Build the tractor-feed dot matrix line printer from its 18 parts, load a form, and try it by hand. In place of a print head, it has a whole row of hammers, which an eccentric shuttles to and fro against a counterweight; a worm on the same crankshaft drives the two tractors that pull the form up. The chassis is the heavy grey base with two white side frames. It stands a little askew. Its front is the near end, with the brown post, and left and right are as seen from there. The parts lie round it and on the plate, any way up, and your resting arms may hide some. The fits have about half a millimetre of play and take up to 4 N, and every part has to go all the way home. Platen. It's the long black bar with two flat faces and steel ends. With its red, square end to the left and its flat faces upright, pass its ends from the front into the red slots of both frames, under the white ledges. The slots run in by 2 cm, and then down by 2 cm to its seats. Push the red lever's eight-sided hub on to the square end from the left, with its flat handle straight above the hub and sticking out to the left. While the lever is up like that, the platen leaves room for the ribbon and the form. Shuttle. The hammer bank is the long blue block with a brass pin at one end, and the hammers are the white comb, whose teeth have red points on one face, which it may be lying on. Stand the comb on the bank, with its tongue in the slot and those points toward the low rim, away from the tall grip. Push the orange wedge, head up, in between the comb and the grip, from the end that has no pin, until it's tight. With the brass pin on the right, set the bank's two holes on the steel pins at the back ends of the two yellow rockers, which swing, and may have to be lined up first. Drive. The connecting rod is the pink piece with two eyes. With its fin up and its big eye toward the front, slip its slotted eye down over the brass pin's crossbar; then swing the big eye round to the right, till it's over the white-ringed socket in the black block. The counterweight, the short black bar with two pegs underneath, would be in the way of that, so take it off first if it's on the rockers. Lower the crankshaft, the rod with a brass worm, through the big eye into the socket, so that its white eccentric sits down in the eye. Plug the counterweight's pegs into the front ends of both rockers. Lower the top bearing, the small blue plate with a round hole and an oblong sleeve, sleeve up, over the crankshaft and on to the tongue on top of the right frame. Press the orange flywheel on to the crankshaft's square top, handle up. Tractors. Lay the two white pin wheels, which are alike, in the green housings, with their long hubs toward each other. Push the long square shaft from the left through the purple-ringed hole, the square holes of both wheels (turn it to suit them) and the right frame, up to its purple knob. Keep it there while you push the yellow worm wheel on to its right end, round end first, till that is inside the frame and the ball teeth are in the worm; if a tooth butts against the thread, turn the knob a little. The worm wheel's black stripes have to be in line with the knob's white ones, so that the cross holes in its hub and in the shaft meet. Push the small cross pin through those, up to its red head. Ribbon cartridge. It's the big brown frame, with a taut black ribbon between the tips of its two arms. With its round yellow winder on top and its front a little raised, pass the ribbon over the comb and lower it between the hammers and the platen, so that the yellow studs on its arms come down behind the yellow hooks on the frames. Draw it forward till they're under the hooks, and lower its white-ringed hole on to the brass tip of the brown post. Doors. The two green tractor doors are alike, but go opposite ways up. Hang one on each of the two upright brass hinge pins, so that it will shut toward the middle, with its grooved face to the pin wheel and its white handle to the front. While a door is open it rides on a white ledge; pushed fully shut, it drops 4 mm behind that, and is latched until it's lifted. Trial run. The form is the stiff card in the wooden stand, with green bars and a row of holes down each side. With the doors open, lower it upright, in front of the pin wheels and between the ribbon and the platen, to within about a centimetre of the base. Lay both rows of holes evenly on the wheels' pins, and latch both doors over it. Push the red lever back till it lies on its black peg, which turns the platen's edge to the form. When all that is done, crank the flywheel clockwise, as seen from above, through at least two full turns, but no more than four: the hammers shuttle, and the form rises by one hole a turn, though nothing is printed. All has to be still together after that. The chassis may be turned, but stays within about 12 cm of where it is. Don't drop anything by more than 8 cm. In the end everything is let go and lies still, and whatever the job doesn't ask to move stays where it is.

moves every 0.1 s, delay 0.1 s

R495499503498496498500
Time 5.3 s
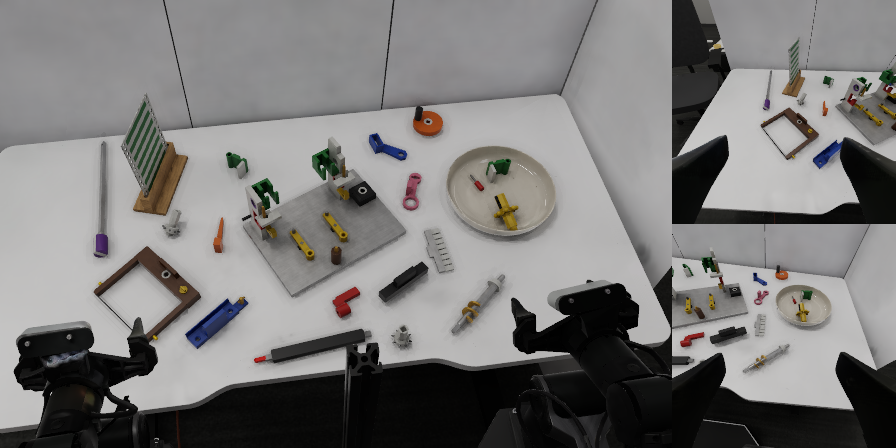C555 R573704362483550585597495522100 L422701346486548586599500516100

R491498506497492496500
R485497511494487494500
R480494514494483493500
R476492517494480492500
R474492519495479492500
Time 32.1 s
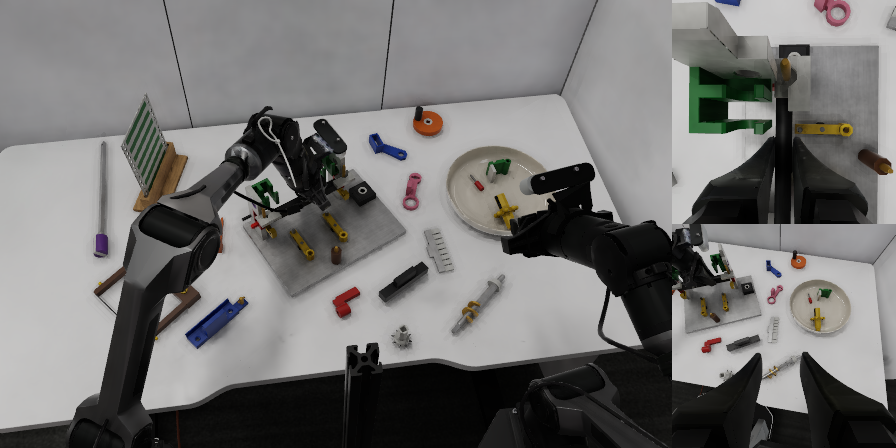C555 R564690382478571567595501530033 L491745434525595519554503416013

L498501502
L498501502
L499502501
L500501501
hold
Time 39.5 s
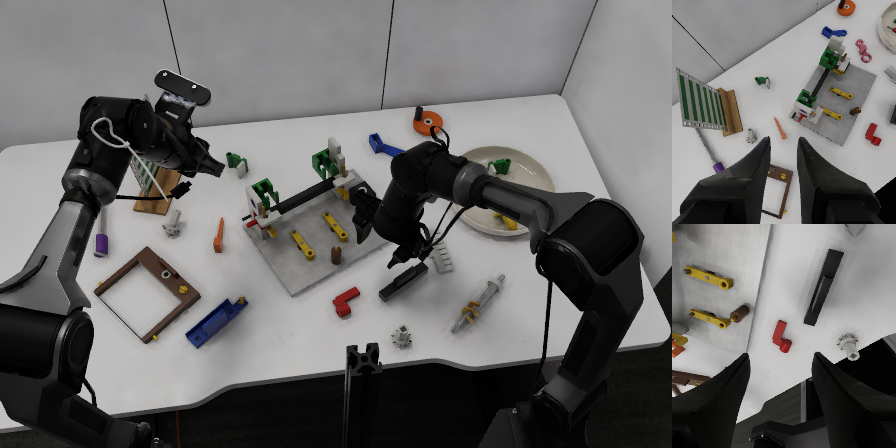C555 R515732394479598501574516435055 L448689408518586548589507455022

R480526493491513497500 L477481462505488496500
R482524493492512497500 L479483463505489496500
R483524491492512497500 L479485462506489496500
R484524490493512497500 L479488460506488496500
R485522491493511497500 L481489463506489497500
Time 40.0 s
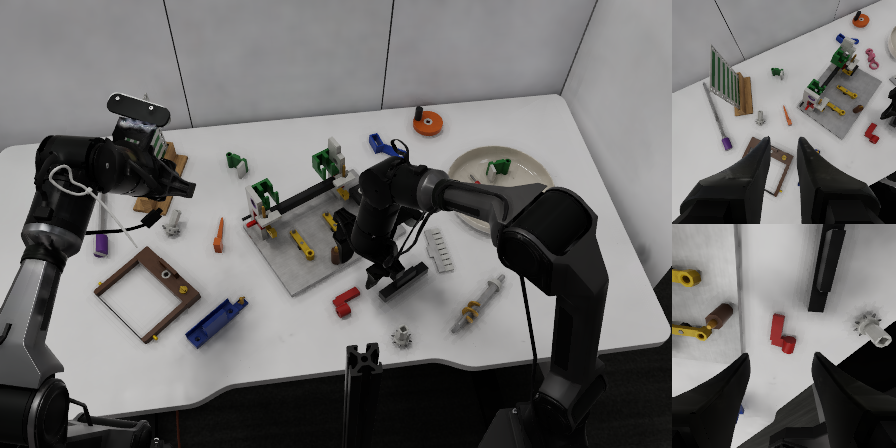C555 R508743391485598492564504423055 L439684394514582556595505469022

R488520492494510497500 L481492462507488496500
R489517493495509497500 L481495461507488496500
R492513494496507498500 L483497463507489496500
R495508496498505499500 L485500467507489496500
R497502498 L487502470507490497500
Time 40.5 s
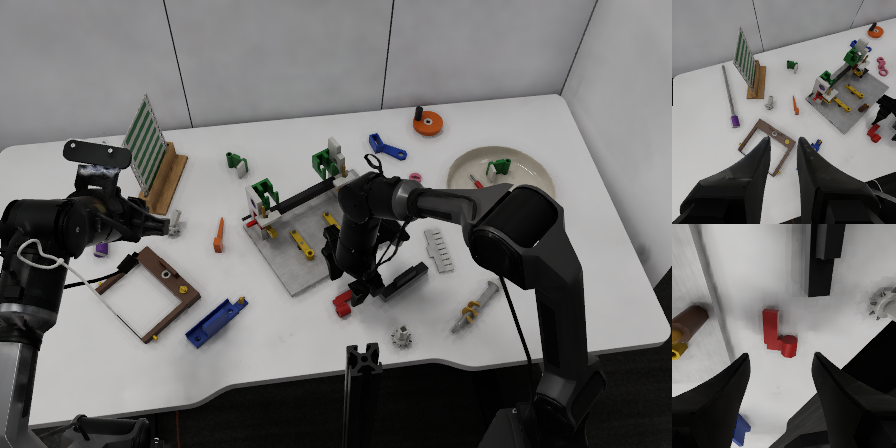C555 R504751387489598486555494416055 L432684379508577563599503484022

L489503474506491497500
L490502478506492497500
L493499486505495498500
L496501490504497498500
L499502493504498498500
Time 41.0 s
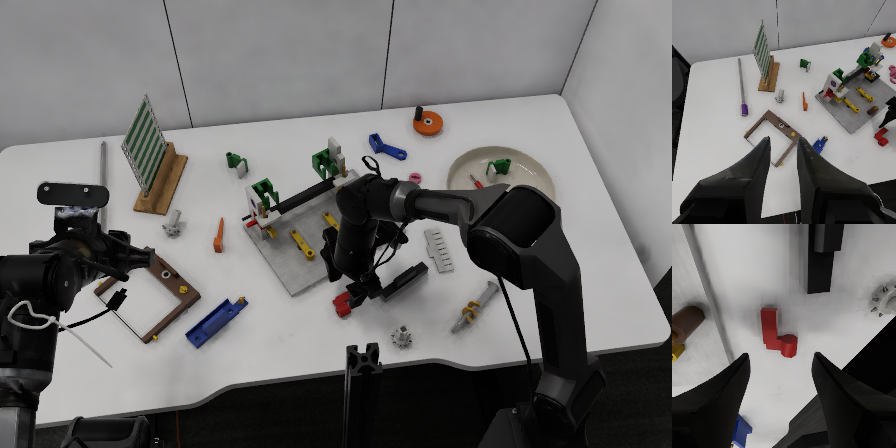C555 R503752387489598486553494415055 L427686371502573568600501495022

L501504494503499499500
L501503495503499499500
L501503495503499499500
L500503495503499499500
L499503494503499499500
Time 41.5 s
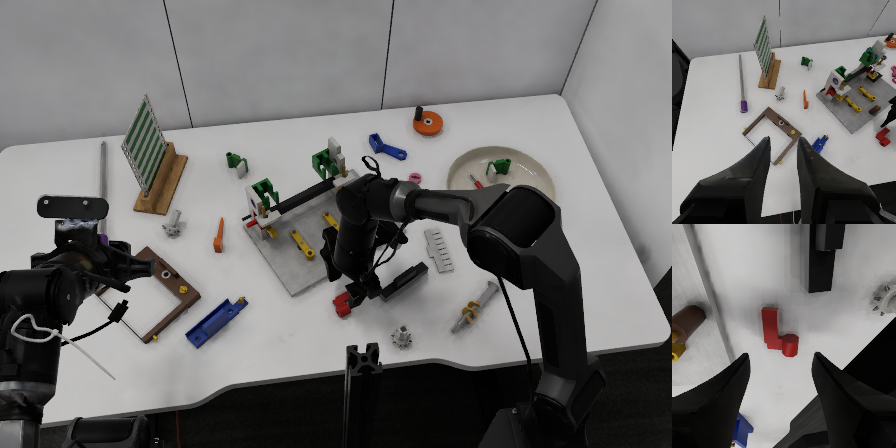C555 R503752387488598486553494415055 L427689369502573568600500496022

L499500495503499499500
L501497497503499499500
L502495498503500499500
L502494498503500499500
L501495498503500500500
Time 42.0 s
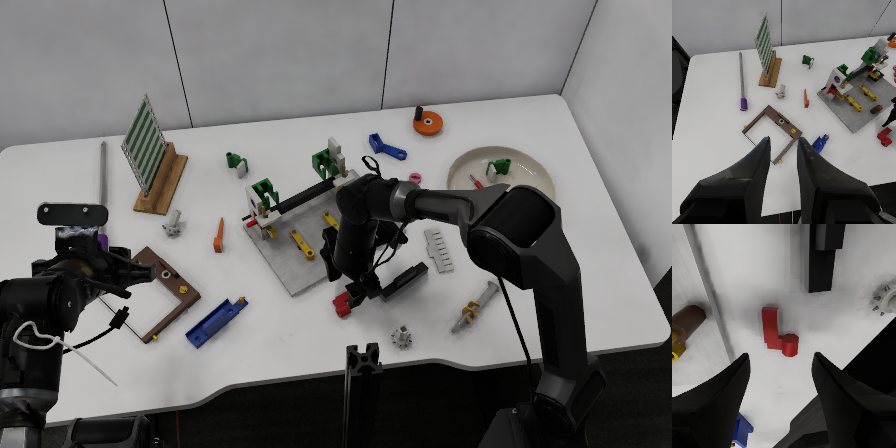C555 R503752387488598486553494415055 L426691368502573569600500497022

L501495498503500500500
L500496498
L500498499
hold
hold
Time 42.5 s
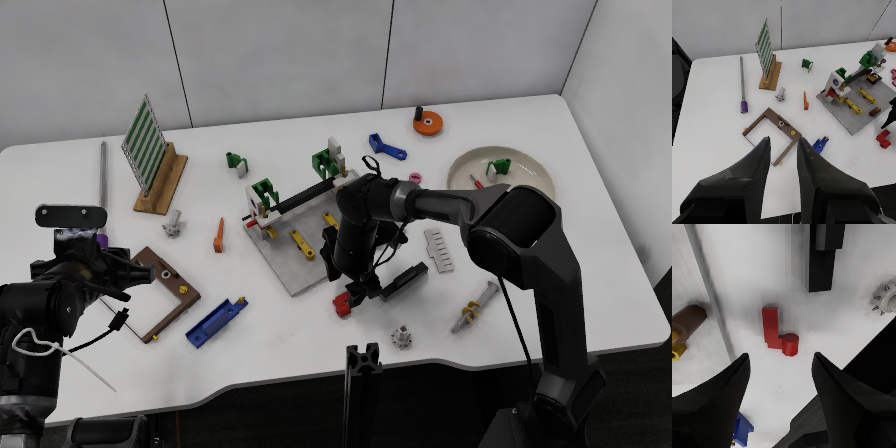C555 R503752387488598486553494415055 L427690368502571570600500497022

hold
R499509498
R498515497499499500500
R498515497
R499517497
R499517497
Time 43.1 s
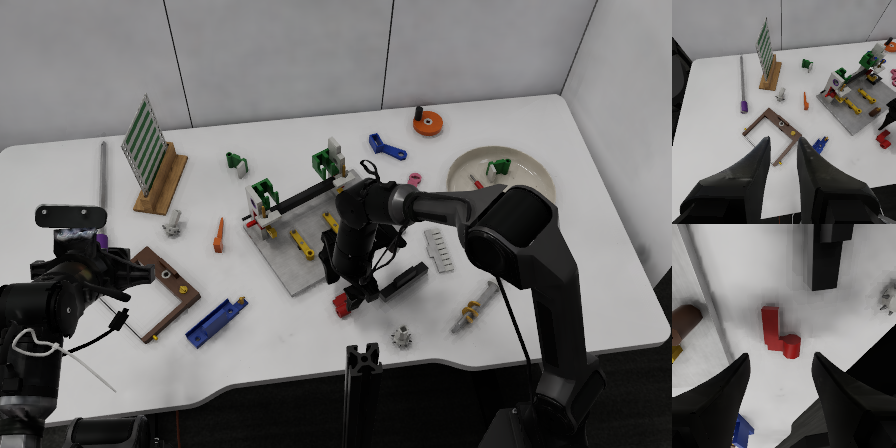C555 R502754387487598486552495415055 L427690368502571570600500497022

R499517497
R500513498
R500512498
R500512498
R500514497
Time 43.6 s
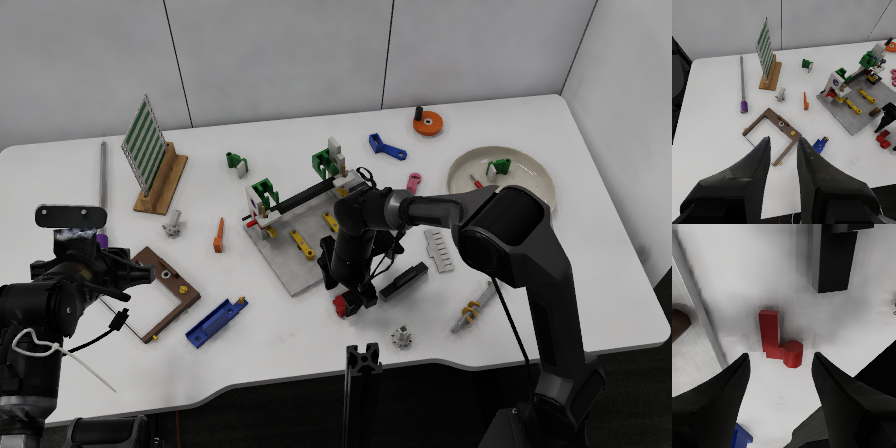C555 R502758386487598486552495415055 L427690368502571570600500497022

R501515497
R501512498
R501508498
R501506499
R501505498
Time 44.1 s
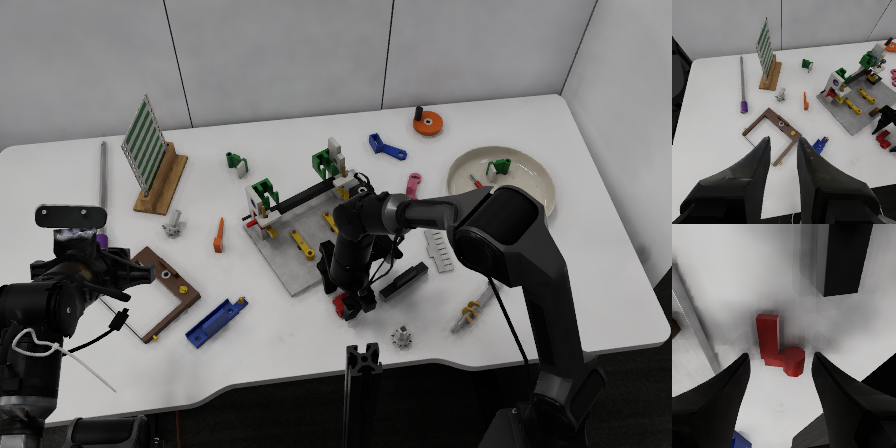C555 R501761386487598486552495415055 L427690368502571570600500497022

R501505498
R502505499
R501504499
R501503499
hold
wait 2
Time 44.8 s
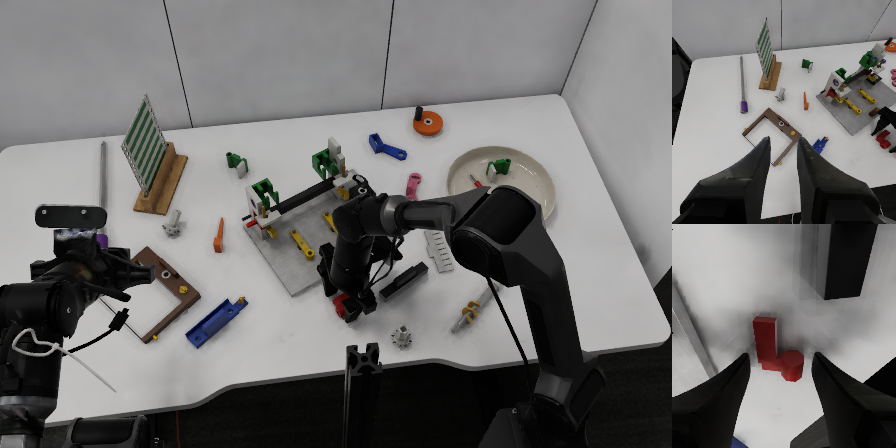C555 R502762385488598485553494416055 L427690368502571570600500497022

hold
R500500500500499500460
R500500500500499500460
R500500500500500500460
R500500501500500500461
R500500500500500500461
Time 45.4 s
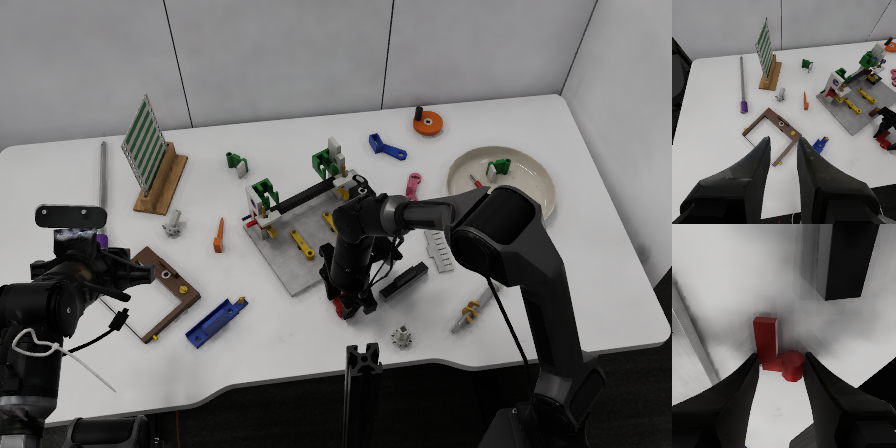C555 R502762385488598485554494416039 L427690368502571570600500497022

R500500500500500500461
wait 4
R499491500500499501490 L509503504498503497500
R499482499500497502490 L519507508496506493500
R498480498500492505490 L530512513492509489500
R498480497500487507490 L538515516489511486500
R499485497500489506490 L530512512491508489500
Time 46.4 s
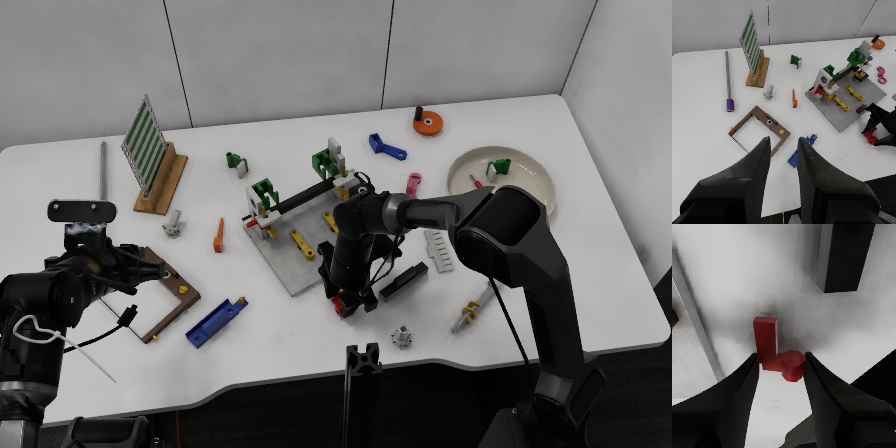C555 R501759385486598485558496419039 L432693370512574566599492492022

R500487495500487507490 L532510511492508488500
R500487495500485508490 L535509512491508487500
R500489496501487507490 L530507510493507489500
R499487496501486508490 L533508510492507488500
R498486496502485509490 L537509510490507487500
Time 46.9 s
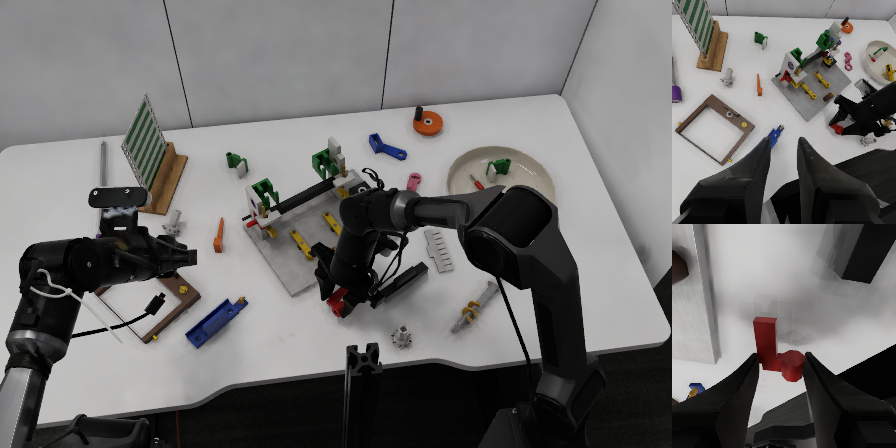C555 R499755382479596481573502432039 L445698374530578554595474484022

R498488498502487508490 L531507509491506489500
R498487498503487508490 L533508508491506488500
R498486497503486509490 L537509508489506486500
R498487498503488508490 L532507507491505488500
R498486499504487509490 L534507507490505487500
